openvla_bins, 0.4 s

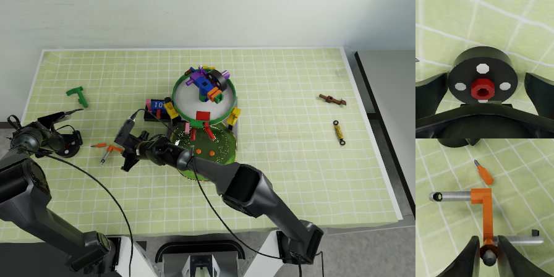R -281 43 847, -66 5 75, 37 -84 39, 14. L -519 27 899, -14 18 97, -93 31 -19, 101. Camera 868, 3 -41 -91

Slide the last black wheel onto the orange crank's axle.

128 128 128 128 128 128 0 128 128 128 128 128 128 254
